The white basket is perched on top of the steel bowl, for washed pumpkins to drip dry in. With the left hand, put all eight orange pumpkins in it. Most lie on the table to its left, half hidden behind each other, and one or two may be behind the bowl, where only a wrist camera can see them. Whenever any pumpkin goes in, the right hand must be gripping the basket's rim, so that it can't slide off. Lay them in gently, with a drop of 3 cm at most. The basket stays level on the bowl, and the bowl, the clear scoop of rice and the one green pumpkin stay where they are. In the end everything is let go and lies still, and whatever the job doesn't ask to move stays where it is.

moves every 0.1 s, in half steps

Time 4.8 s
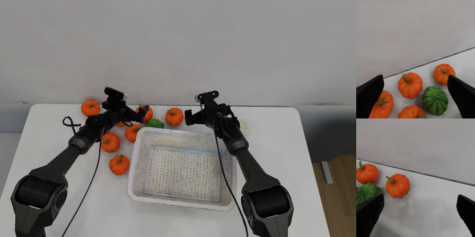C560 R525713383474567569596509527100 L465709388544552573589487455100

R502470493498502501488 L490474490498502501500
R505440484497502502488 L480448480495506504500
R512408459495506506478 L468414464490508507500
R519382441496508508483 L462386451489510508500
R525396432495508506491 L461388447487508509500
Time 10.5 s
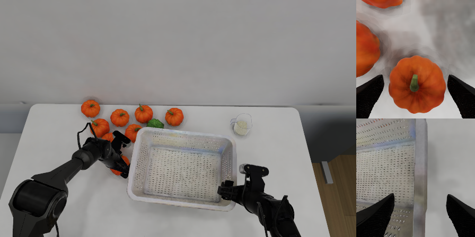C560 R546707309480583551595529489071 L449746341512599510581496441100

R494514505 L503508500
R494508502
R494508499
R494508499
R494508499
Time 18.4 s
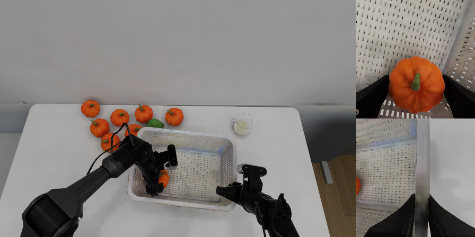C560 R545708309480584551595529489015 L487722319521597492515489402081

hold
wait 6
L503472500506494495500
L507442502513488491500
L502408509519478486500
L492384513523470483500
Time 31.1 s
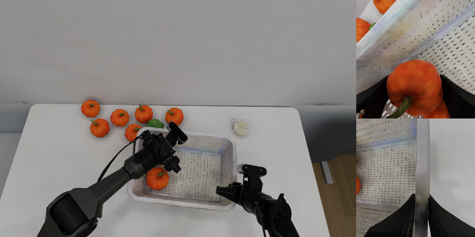C560 R545708309480584551595529489014 L490717341499594533569525432073

L497536500493502508490
L497532500493502508490
L497526500495502506490
L497520500
L497516500
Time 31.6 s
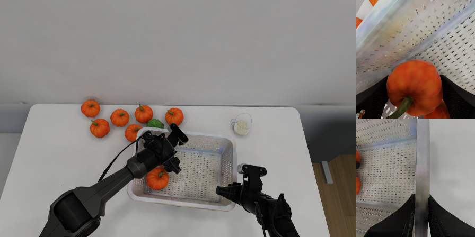C560 R545708309480584551595529489014 L490720341498595532568525431073

L497516500
L497516500
L498514501
L498508501
hold
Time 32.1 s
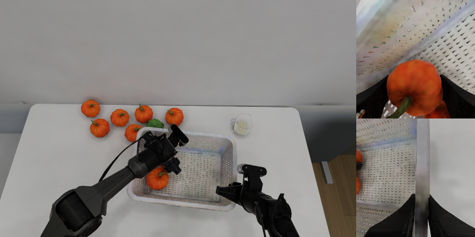C560 R545708309480584551595529489014 L490721341497595531567525430073

hold
L498502501500498500514
L498502501500498500511
L498502501500500500508
hold
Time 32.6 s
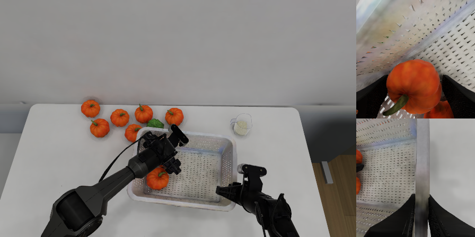C560 R545708309480584551595529489014 L490722341496595531567525430082

hold
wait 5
L504472495505500494500
L506444491511502487500
L500406490515500479505
L497378492515500474505
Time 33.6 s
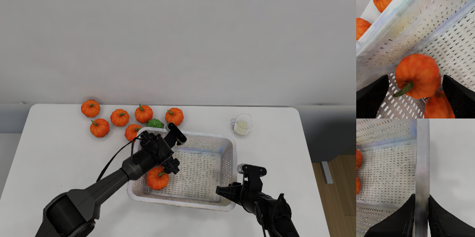C560 R545708309480584551595529489014 L489713340501594535568525431086

L480370503515498474512
L460374510511496475510
L437404522506494481508
L429430528502492486500
L431448531502492489500
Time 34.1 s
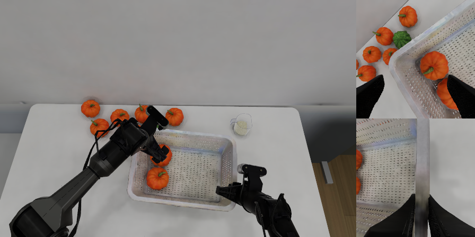C560 R545708309480584551595529489014 L479693343513591540574518435099

L430468534500494490500
L428482538498494491500
L427490539497494492500
L428504540497492492500
L428512540495492494500
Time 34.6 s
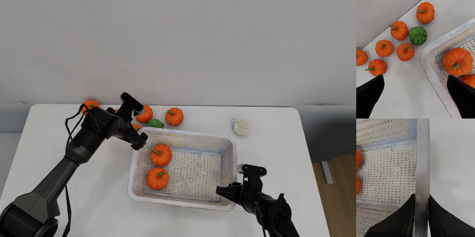C560 R545708309480584551595529489014 L464692351515592537579512439099

L431518541495492494500
L434526546495494494500
L437536546494494495500
L438542548494492495500
L441542548494492495500
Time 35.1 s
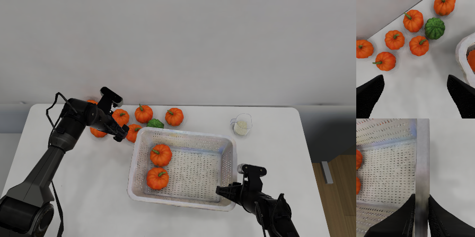C560 R545708309480584551595529489014 L449698359515594532583506444099

L442542550494492495500
L443540551495492496500
L444542549495492496500
L444546546495492496500
L446548545493492498500
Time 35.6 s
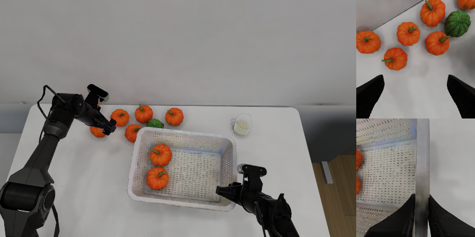C560 R545708309480584551595529489014 L436709368515595527586501449099

L449554542493492498500
L452558540493494498500
L456556535493494498500
L470538527496496498500
L479532523497496500500
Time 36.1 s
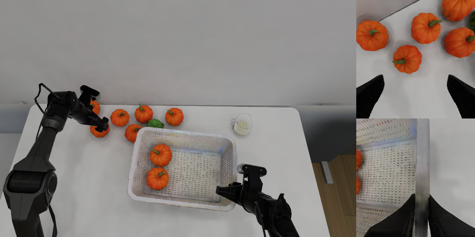C560 R545708309480584551595529489014 L427720374514597522588497453099

L487530519
L489530515497498500500
L489528515
L490520517500496500500
L492516516
